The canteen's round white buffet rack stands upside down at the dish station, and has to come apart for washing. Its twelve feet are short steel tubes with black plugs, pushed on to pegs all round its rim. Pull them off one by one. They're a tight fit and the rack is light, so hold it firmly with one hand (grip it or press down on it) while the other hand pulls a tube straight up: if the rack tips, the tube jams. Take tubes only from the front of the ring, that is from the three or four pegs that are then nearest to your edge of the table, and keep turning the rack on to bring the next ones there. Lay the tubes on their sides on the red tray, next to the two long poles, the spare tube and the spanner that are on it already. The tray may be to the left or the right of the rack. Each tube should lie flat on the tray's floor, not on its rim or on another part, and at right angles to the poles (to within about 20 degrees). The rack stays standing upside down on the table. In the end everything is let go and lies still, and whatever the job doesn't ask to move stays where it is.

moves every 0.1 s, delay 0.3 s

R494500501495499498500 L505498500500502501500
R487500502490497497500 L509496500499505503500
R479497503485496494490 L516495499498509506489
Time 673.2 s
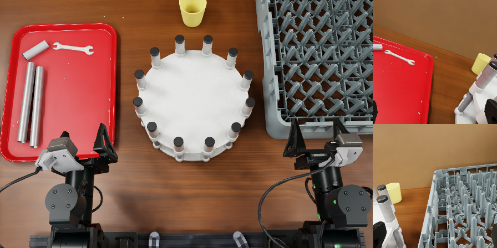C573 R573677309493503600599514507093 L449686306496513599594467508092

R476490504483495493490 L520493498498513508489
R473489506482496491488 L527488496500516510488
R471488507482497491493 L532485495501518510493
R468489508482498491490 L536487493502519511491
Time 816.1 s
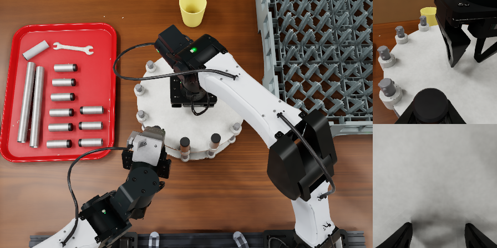C573 R508703327495600505600505503047 L489691307523534591597500476022

R516549482488500490500 L501488503502499498490
R516549482488500490500 L502484504503499497490
R516549482488500490500 L503477505505499495490
R516549483488500490500 L503471506506498494490
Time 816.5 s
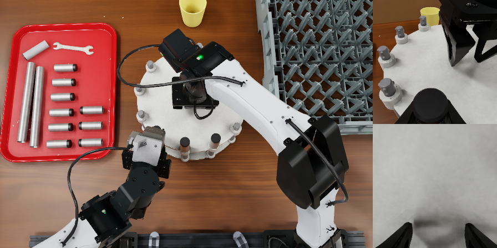C573 R508703327492599510600508503047 L489691307523534591597500476022

R516549483488500490500 L503471506506498494490
R516549482488500490500 L503466506506498494490
R516549482488500490500 L502462507506498494490
R516549483488500490500 L502459507507498493490
R516549483488500490500 L503460507507498493490
R516549483488500490500 L503459506506498494490
R516549483488500490500 L503458506506498494490
R516549483488500490500 L502457506507498493490
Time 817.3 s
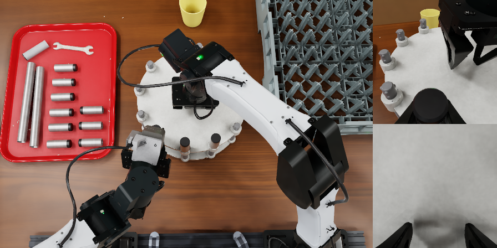C573 R508703327492599510600508503047 L489689307523533591597500476022

R516549482488500490500 L502462506506498494490
R516549482488500490500 L501478504503499497490
R516549482488500490500 L502486502
R516549482488500490500 L503487502
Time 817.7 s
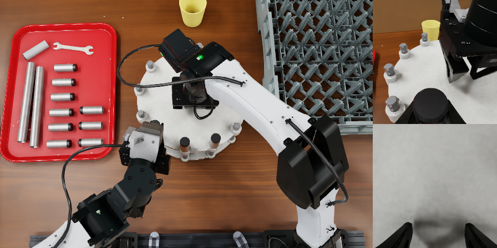C573 R508703327492599510600508503047 L489680308523528593597497477022

R516549482488500490500 L503487502
R516549482488500490500 L502487502
R516549482488500490500 L502487502
R516549482488500490500 L503489502
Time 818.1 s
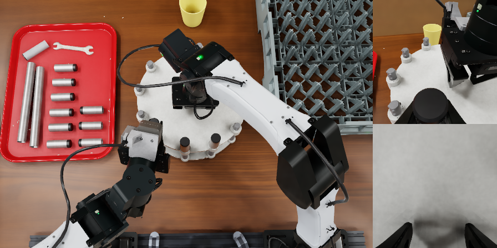C573 R508703327492599510600508503047 L489680308522528593597497478022

R516549482488500490500 L502493501
R516549482488500490500 L501498500
R516549482488500490500
R516549482488500490500
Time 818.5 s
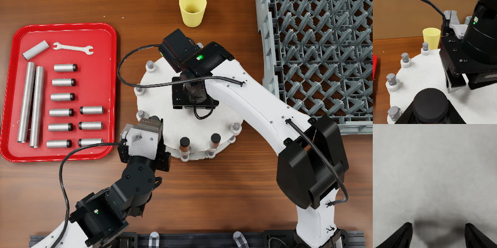C573 R508703327492599510600508503047 L490677308522527594597496478022

R516549482488500490500 L498501501497497498490
R516549482488500490500 L495501502494495495490
R516549482488500490500 L490501504490490490490
R516549482488500490500 L487502506487486486490
R516549482488500490500 L483502508485482483490
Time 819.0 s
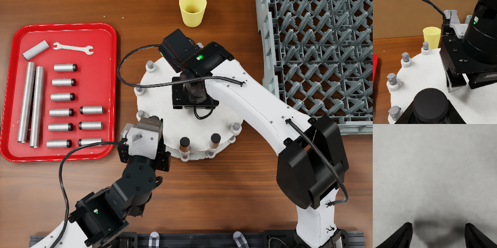C573 R508703327492599510600508503047 L489678308521530593598496479022

R516549482488500490500 L482502509485481481490
R516549482488500490500 L481504511485481480490
R516549482488500490500 L481506511485482479490
R516549482488500490500 L482507511485483479490
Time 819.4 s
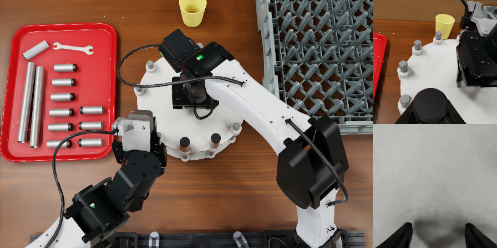C573 R508703327492599510600508503047 L483679310510544589599486496022

R516549483488500490500 L483509511485484479490
R516549482488500490500 L483512513484484479490
R516549482488500490500 L483513513484485480490
R516549482488500490500 L483514514484485480490
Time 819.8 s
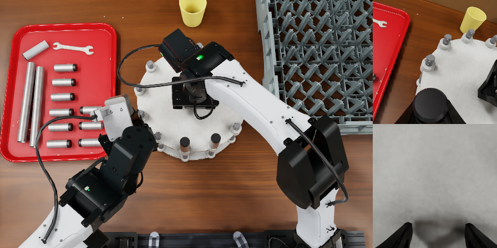C573 R508703327492599510600508503047 L474680314499557582594472520022

R516549482488500490500 L483515514484486480490
R516549482488500490500 L483517515484486481490
R516549482488500490500 L484518515484486481490
R516549482488500490500 L485519516484486481490
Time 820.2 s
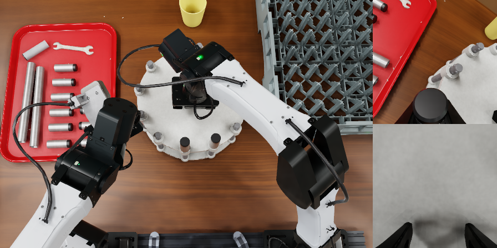C573 R508703327492599510600508503047 L465684318494571570582463544022

R516549482488500490500 L485520517484485481490
R516549482488500490500 L485521518484485481490
R516549482488500490500 L485522518484485481490
R516549482488500490500 L485522518484485482490
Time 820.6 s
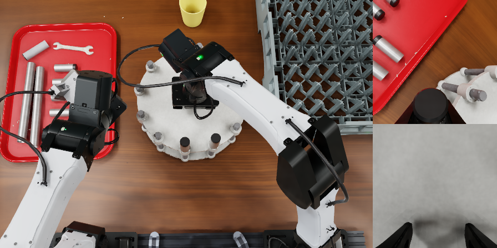C573 R508703327492599510600508503047 L457689324495583555567462564022

R516549482488500490500 L486523517485484482490
R516549482488500490500 L487524517485484482490
R516549482488500490500 L487526516484483482490
R516549482488500490500 L488527516484483482490
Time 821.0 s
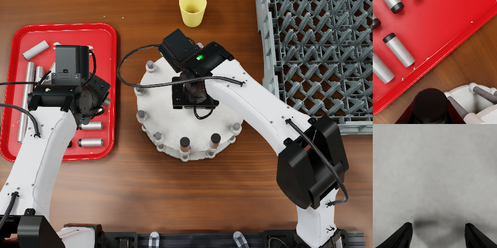C573 R508703327492599510600508503047 L450695329499592540551466579022

R516549482488500490500 L490527516484483482490
R516549482488500490500 L491528514484482483490
R516549482488500490500 L492528514485482483490
R516549483488500490500 L494529511484481483490
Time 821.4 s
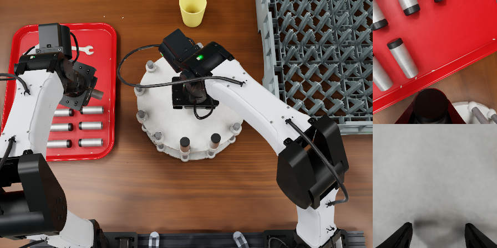C573 R508703327492599510600508503047 L443703336509597522529477593022

R516549482488500490500 L495530510484481483490
R516549482488500490500 L498531507486483485490
R516549482488500490500 L500530505488486487490
R516549482488500490500 L503523501491489490490
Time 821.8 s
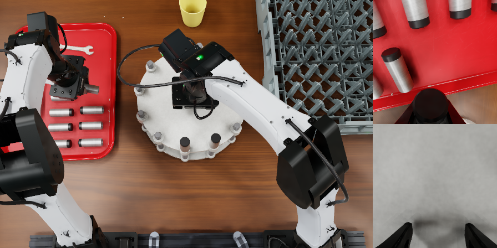C573 R508703327492599510600508503047 L440710340518598509512488599022

R516549482488500490500 L504520500494493493490
R516549482488500490500 L504518498496495495490
R516549482488500490500 L503519498497496495490
R516549482488500490500 L503519496497496496490
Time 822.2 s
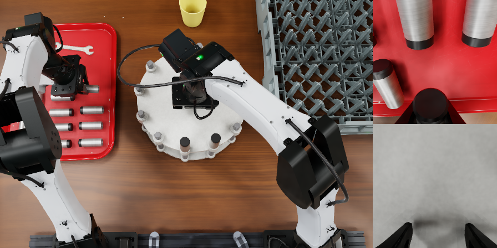C573 R508703327492599510600508503047 L438718342527596501500499600022

R516549482488500490500 L503520496497497496490
R516549482488500490500 L503522493496497496490
R516549482488500490500 L504524490495497496490
R516549482488500490500 L504524489494497496490
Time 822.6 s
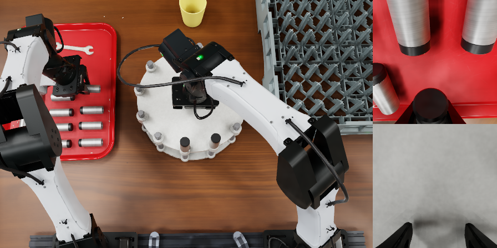C573 R508703327492599510600508503047 L438719343528596503499498600022

R516549482488500490500 L504521489494497496490
R516549482488500490500 L504518490495497496490
R516549482488500490500 L504516490495497496490
R516549482488500490500 L504515490495497496490
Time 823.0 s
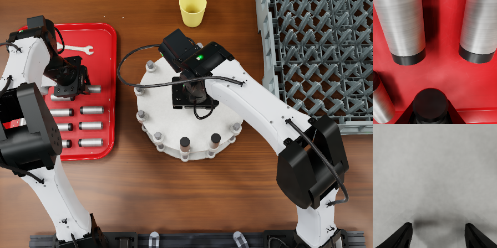C573 R508703327492599510600508503047 L438722343528596502499498600022

R516549482488500490500 L504515489495497496490
R516549482488500490500 L504515489495497496490
R516549483488500490500 L503513491496498497490
R516549482488500490500 L502508496498498498490
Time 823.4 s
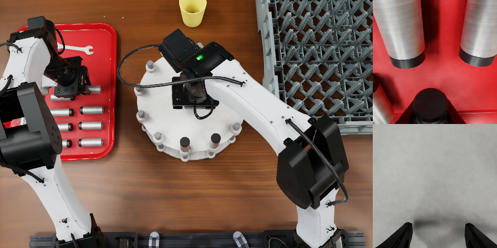C573 R508703327492599510600508503047 L438723343528596502499498600022

R516549482488500490500 L502503499
R516549483488500490500
R516549482488500490500
R516549482488500490500
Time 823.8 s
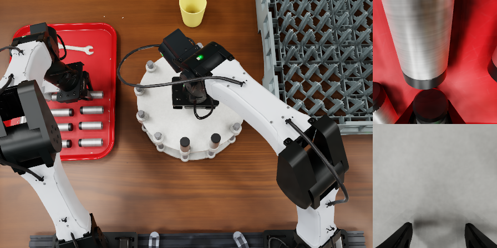C573 R508703327492599510600508503047 L439726341531595500496502600022

R516549482488500490500
R516549482488500490500 L500499500500501500514
R516549482488500490500 L500498500500501500514
R516549482488500490500 L498482505505501502511
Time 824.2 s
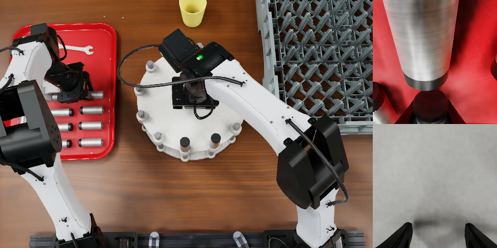C573 R508703327492599510600508503047 L439726341531595500496502600022

R516549482488500490500 L497466510510501503500
R516549482488500490500 L503455505514505505500
R516549482488500490500 L510445498516509507500
R516549482488500490500 L515446491518514509500
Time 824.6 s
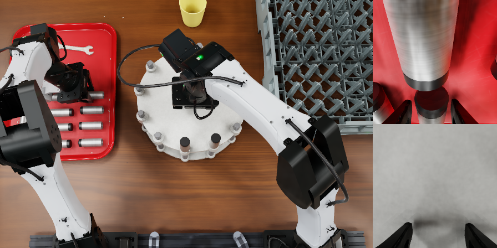C573 R508703327492599510600508503047 L439726341531595500496501600035

R516549482488500490500 L519452487519518511500
R516549482488500490500 L520459482519520513500
R516549482488500490500 L519461479519520514500
R516549482488500490500 L518463477519520515500
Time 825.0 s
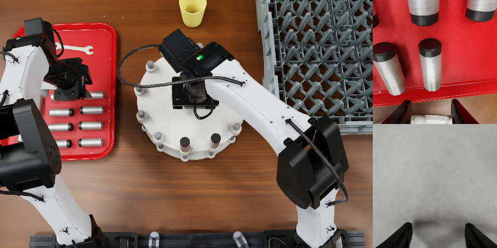C573 R508703327492599510600508503047 L443711339527595514505484599035

R516549482488500490500 L518464476519520515500
R516549482488500490500 L518466475519521515500
R516549482488500490500 L518468474519520515500
R516549482488500490500 L518471474519520515500
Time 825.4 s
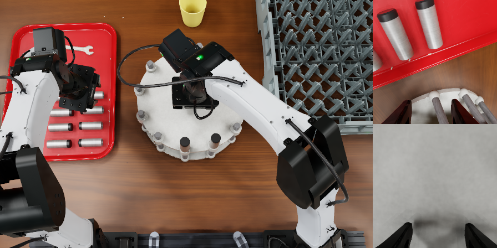C573 R508703327492599510600508503047 L451701331521594528525467591035

R516549483488500490500 L518472473519520515500
R516549482488500490500 L518474473519520515500
R516549482488500490500 L518475473519519515500
R516549482488500490500 L517477474519519516505
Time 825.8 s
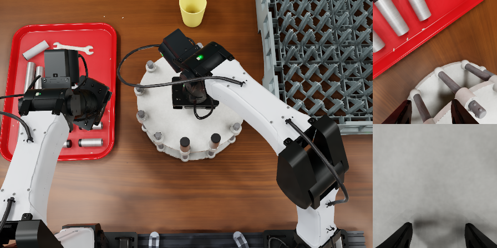C573 R508703327492599510600508503047 L459692322519589542547455576035

R516549482488500490500 L517479474520518516505
R516549482488500490500 L516481475520517516500
R516549482488500490500 L516482475520517515500
R516549482488500490500 L515484476520516515500
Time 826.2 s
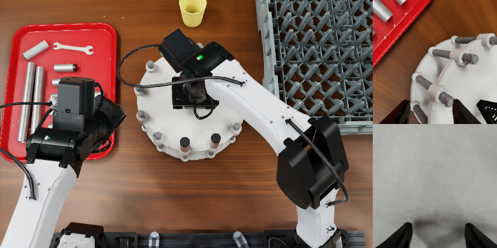C573 R508703327492599510600508503047 L466686314519583553564448557039

R516549482488500490500 L515485477520516515500
R516549483488500490500 L514487479520515515500
R516549482488500490500 L513487481520514515500
R516549482488500490500 L512489483521513515500
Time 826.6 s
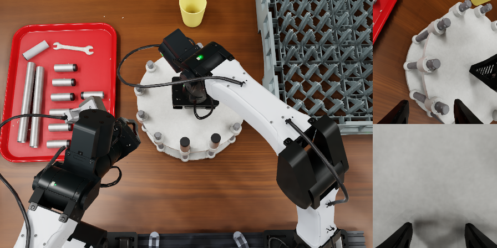C573 R508703327492599510600508503047 L476681303525572565581447527040

R516549482488500490500 L512490485521513515500
R516549482488500490500 L511492487522512515500
R516549482488500490500 L510493490522512515500
R516549482488500490500 L509495493522512514500
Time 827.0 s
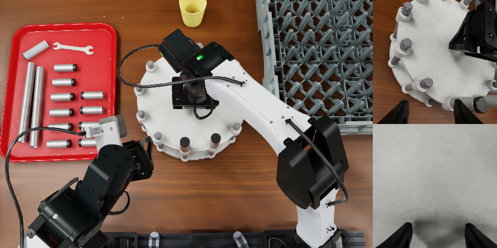C573 R508703327492599510600508503047 L484678295533561572588453499040

R516549482488500490500 L510496495522512514500
R516549482488500490500 L511500496522513515500
R516549482488500490500 L512502498522513515500
R516549482488500490500 L511506502522514516505
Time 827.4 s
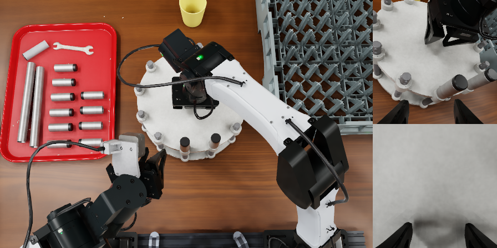C573 R508703327492599510600508503047 L491678291541549577590464474040

R516549482488500490500 L512509504522515516505
R516549482488500490500 L513514507520515516500
R516549482488500490500 L515517509517515516500
R516549482488500490500 L511515505511511514500
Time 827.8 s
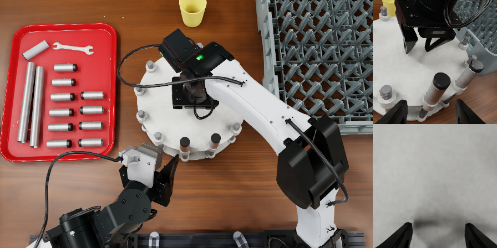C573 R508703327492599510600508503047 L497680291548538579588478457044

R516549482488500490500 L510516505506508511500
R516549482488500490500 L509511507504505505500
R516549482488500490500 L508512509503503504500
R516549482488500490500 L506513507501503504500
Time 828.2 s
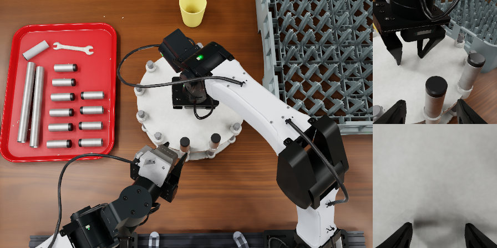C573 R508703327492599510600508503047 L502685294554532578583495445045

R516549482488500490500 L505509505501502503500
R516549482488500490500 L503504503502502502500
R516549482488500490500 L503502503
R516549482488500490500 L503503504
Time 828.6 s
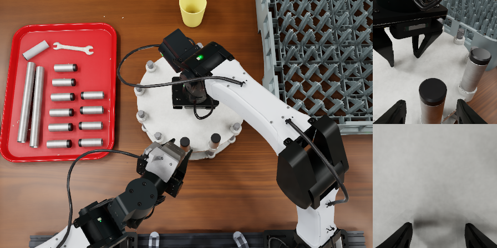C573 R508703327492599510600508503047 L504689297554533578583497444045

R516549482488500490500 L503503505
R516549482488500490500 L503505505
R516549482488500490500 L501503503
R516549482488500490500
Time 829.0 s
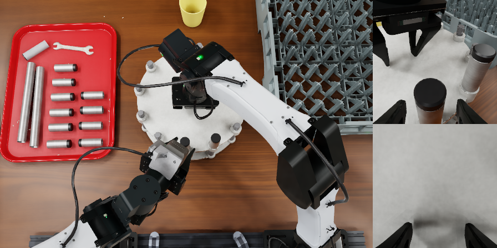C573 R508703327492599510600508503047 L505691298554533577582498443045

R516549482488500490500 L500497501
R516549482488500490500 L500496501
R516549482488500490500 L500496501
R516549483488500490500 L500496501
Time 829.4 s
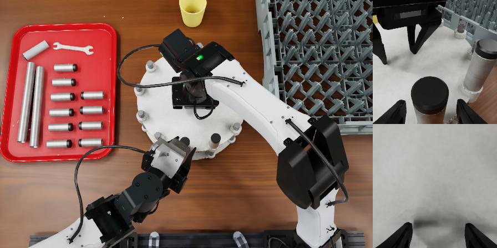C573 R508703327492599510600508503047 L506693299554534577582498443045

R516549482488500490500 L500497501
R516549482488500490500 L500497500
R516549482488500490500 L500498500
R516549482488500490500
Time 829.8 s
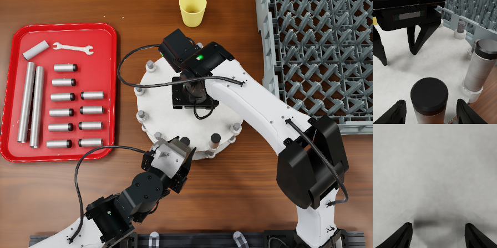C573 R508703327492599510600508503047 L506693299554534577582500442045

R516549482488500490500
R516549482488500490500
R516549482488500490500 L499498500500500500475
R516549482488500490500 L499496500500500500475
